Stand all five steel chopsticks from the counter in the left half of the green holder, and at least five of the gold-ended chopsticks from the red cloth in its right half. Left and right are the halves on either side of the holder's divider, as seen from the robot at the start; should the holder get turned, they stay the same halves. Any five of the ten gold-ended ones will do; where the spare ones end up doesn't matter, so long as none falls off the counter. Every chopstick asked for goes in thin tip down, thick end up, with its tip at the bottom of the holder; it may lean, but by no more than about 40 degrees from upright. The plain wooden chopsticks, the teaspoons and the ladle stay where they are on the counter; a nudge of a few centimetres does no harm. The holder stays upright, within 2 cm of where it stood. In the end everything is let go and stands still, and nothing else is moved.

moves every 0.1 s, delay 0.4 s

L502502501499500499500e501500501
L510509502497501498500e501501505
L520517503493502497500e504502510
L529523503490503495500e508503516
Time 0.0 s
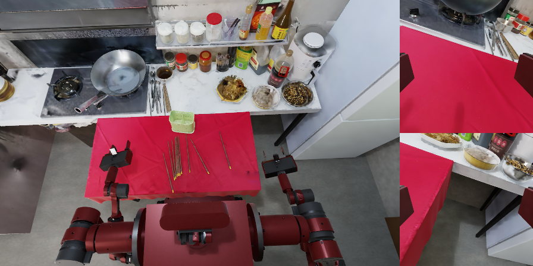C566 R596787347496540592594471517092e626781209 L384786357495538592595473517092e399794221

L537527503488504493500e510503520
L546530502485505493500e512503525
L552530500483506494500e514502529
L557528495482506494500e516501531
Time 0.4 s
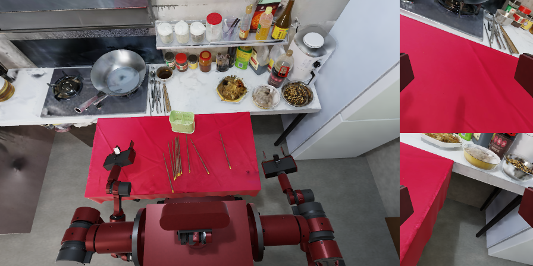C566 R596787347496540592594471517092e626781209 L392793359499546589593468518092e402795225

L560523491481507495500e518500534
L560519487480508498500e519498536
L558513483480508500500e519496537
L551508478481508502500e518494536
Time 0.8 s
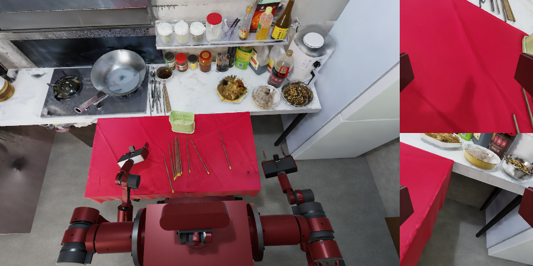C566 R596787347496540592594471517092e626781209 L414806359512566574590461520092e408795237

L545502476482508504500e519492535
L537498475483507507500e519490534
L529493475485506509500e518489532
L521489476487506510500e517488530
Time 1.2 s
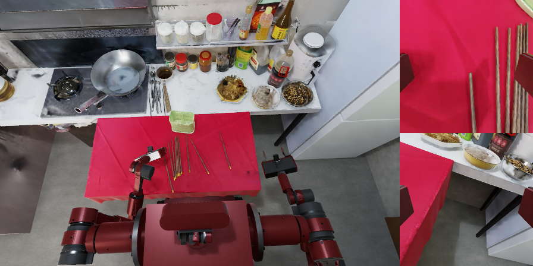C566 R596787347496540592594471517092e626781209 L439813352521585548591465522092e415794252

L514486478489505511500e515488527
L509485481492504511500e513488523
L504486485494503510500e511490519
L502488487495502508500e509491515
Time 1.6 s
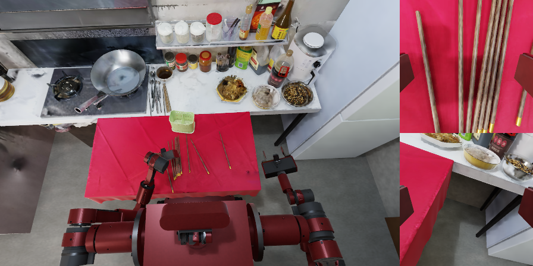C566 R596787347496540592594471517092e626781209 L452810341514596524596481520092e423789266

L500490491496502506500e507493511
L499495495498501504500e503496506
L499499498e500499502
hold
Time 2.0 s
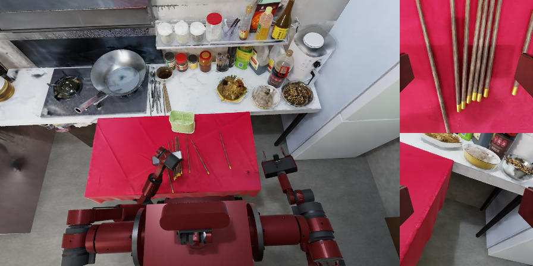C566 R596787347496540592594471517092e626781209 L456804334502599513598496518092e428785275

hold
hold
hold
hold
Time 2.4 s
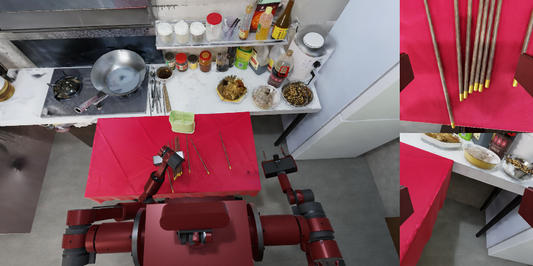C566 R596787347496540592594471517092e626781209 L456802333499599511598499517092e429784277

L499505500500501501460
L499510500500501501460
L499514499500500500460
L498516498500500500468
L498515498500500500488
L498514498
L498510498
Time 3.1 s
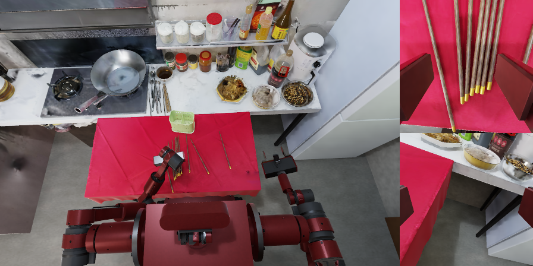C566 R596787347496540592594471517092e626781209 L456806333498599511599500517036e428785276

L499507499
L500503500
hold
hold
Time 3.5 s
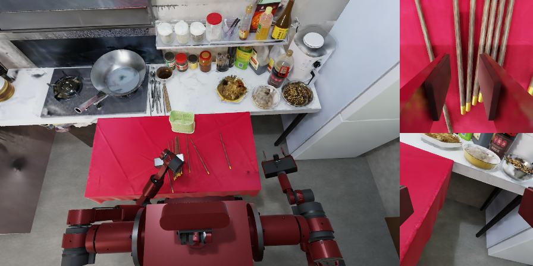C566 R596787347496540592594471517092e626781209 L455811332498599511599500516024e425787273

hold
L498509498
L496519497
L496516497
L498510498
L499505499
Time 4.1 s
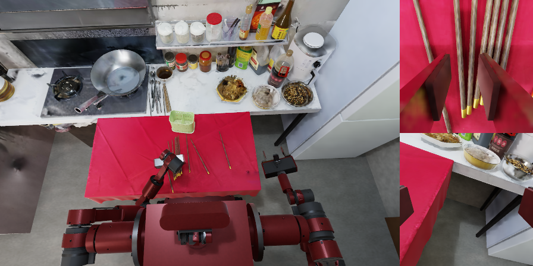C566 R596787347496540592594471517092e626781209 L455813332498599511599500516024e424788271

L498501499
L494500498
L490501497
L489501497
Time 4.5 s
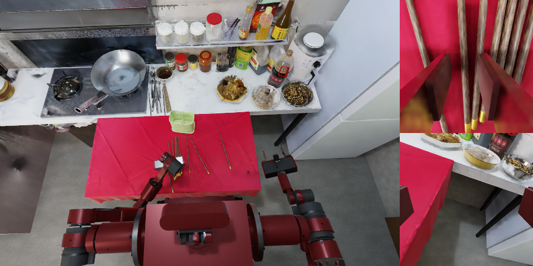C566 R596787347496540592594471517092e626781209 L454818331498599511599500516024e421789269

L490500497
L494494497
L499488498
L507487495
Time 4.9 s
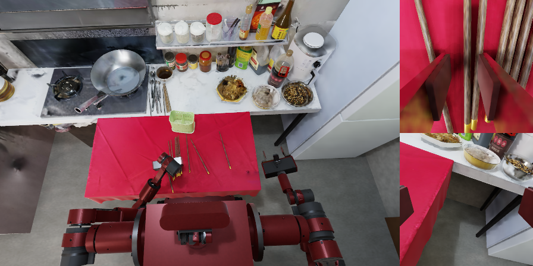C566 R596787347496540592594471517092e626781209 L451818330499599512599499517024e420790268

L514489491
L510499493
L505507496
L502505498
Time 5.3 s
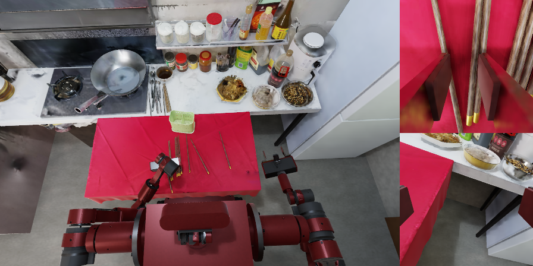C566 R596787347496540592594471517092e626781209 L450815328498599511599500516024e420790268

hold
hold
hold
L498503500500503500500
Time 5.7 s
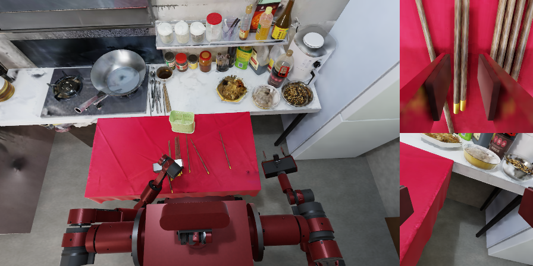C566 R596787347496540592594471517092e626781209 L453815326498599511599500516024e422790267

L497506499500506500500
L498508498500504500500
L499510499
L499508499
L499505499
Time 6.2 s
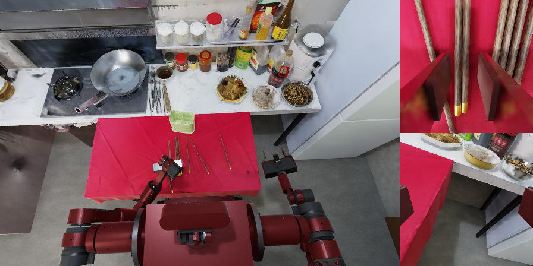C566 R596787347496540592594471517092e626781209 L452816326498599511599500513024e421790266

L500503500500500500476
L500501500500500500476
L500500499500500500488
L500500500500500500488
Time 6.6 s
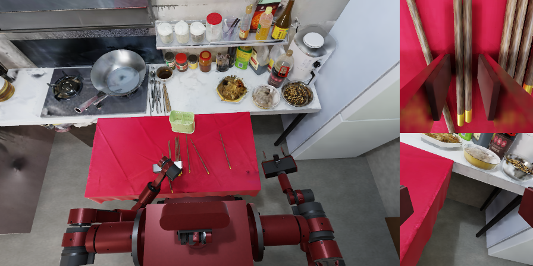C566 R596787347496540592594471517092e626781209 L452819326499599511599500512024e419791265

L500501500500500500488
L500492499
L500483498
L500481497
L501480499
L501488500e510496502
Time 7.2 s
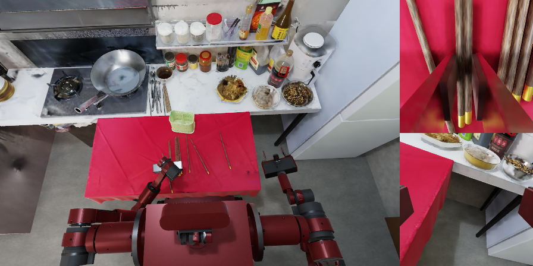C566 R596787347496540592594471517092e626781209 L452819325498599511599500512013e419791265

L500497500e506499499
hold
hold
hold
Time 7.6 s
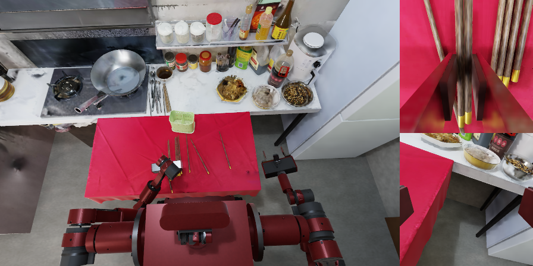C566 R596787347496540592594471517092e626781209 L452811325499599512599500511013e422790267

L501492500499499499490
L502485500
L506475505494494496490
L509467511489488493490
L515458518486483489490
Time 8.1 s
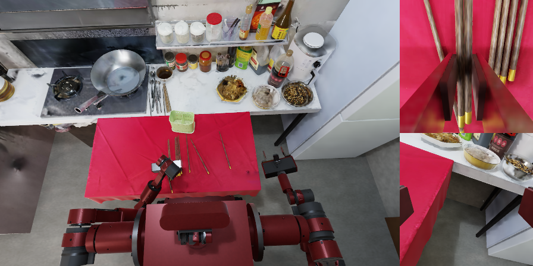C566 R596787347496540592594471517092e626781209 L452810325499599510599500512013e425788269

L520452523484479486490
L521450526484477485490
L521450529485477486490
L523450531485477485490
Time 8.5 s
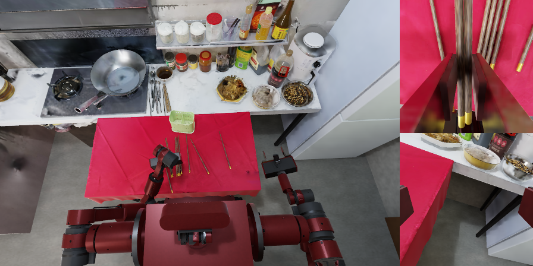C566 R596787347496540592594471517092e626781209 L456797329509600497595493529013e436778279

L522451533486477485490
L523449536485477485490
L521450539486478484490
L520450541487479483490
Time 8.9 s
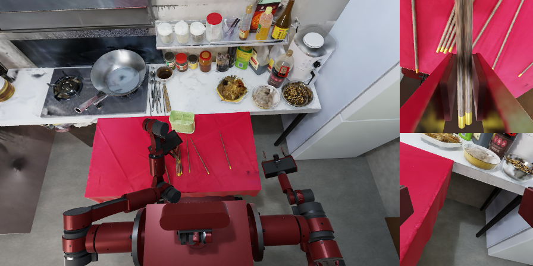C566 R596787347496540592594471517092e626781209 L464776341535592481576484563013e451757295

L519451542487480483490
L518452547488481481490
L516456548489482480490
L514462552490483480490
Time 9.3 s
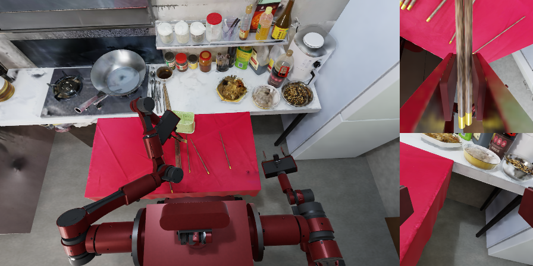C566 R596787347496540592594471517092e626781209 L474756357563575479546486588013e453736308

L513466556492484479490
L511477552494487480490e474503516
L508485548496489482490e472510513
L504502534498492488490
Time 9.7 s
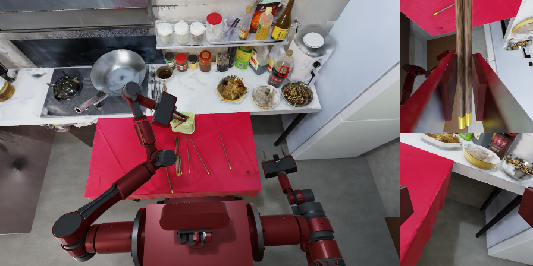C566 R596787347496540592594471517092e626781209 L480737378586549489516493598013e447724318

L504513520499496493490
L503532510499498497490
L502546503e487527496
L503550500499500501490e486529496
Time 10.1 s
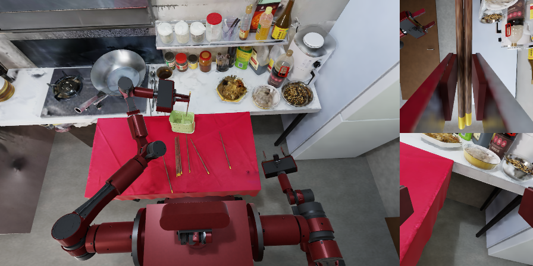C566 R596787347496540592594471517092e626781209 L483730398597525503498497600013e438725323

L503550500
L502545500
L501540500
L501530500
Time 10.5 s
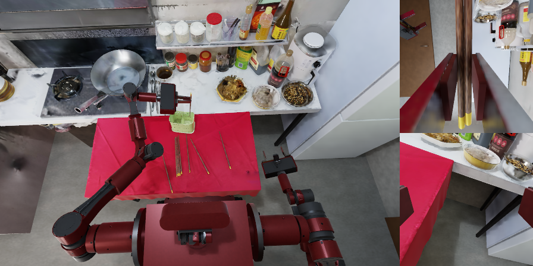C566 R596787347496540592594471517092e626781209 L485747401597523504496498600013e433732322

L500520500
L500510500
L500503500
hold
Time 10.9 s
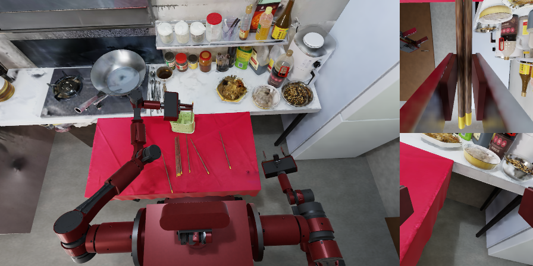C566 R596787347496540592594471517092e626781209 L486764401597523504497498600013e429739321

hold
hold
hold
L500500500501500501514
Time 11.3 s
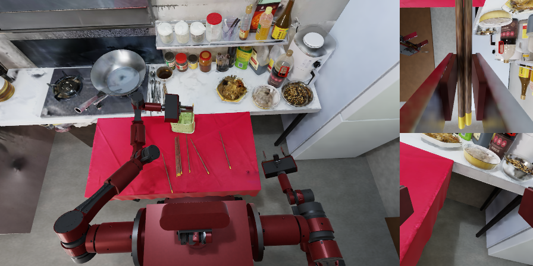C566 R596787347496540592594471517092e626781209 L486766401597523504496498600013e427740321

L500500500501500501512
hold
hold
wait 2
L493496500
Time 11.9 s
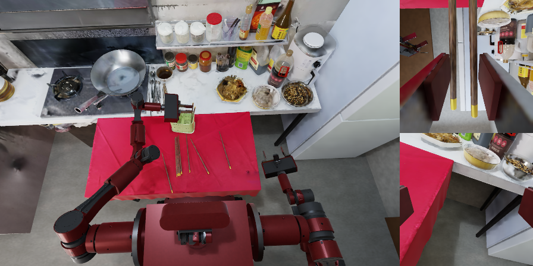C566 R596787347496540592594471517092e626781209 L486766402597523505496497600024e427740321

L487493500
L483494496500501502500
L482497491500502505500
L488507481502505512500
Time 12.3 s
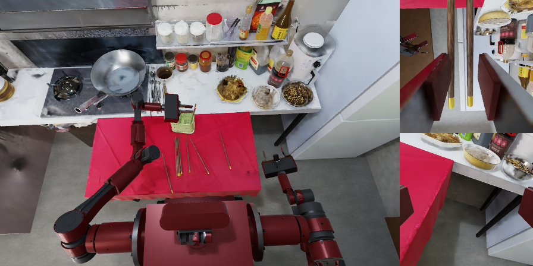C566 R596787347496540592594471517092e626781209 L485766401597524504496497600024e427740321

L493516473504508517500
L493521465507512520500
L490526460510515523500
L489526459511517523500
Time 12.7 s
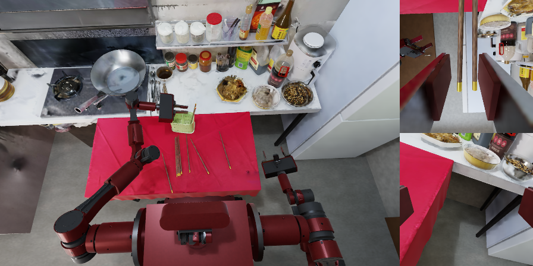C566 R596787347496540592594471517092e626781209 L478765397594533501500495600024e429741320

L489525460511518521500
L488524463513519520500
L488522465513520518500
L487521465513521517500e503526478
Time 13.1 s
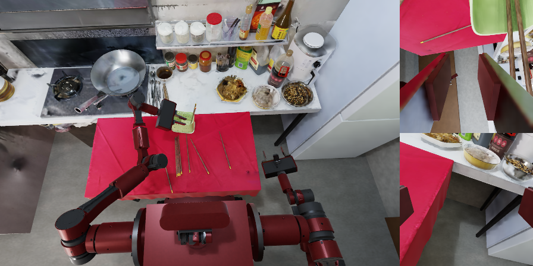C566 R596787347496540592594471517092e626781209 L475776380577563489525487596024e436746314

L487520467514522516500e499528478
L487521468514523515500
L487519470513523515500
L488517473514523514500
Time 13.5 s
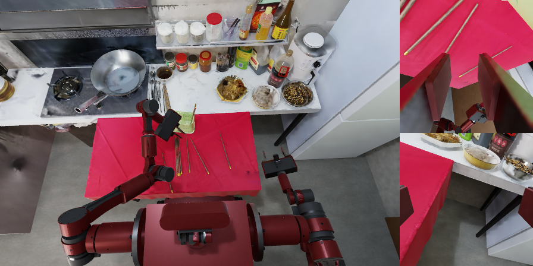C566 R596787347496540592594471517092e626781209 L470785365551585484557481580024e441754306

L487518472514523514500
L488517473513522513500
L489517475514522513500
L492515480512518511500
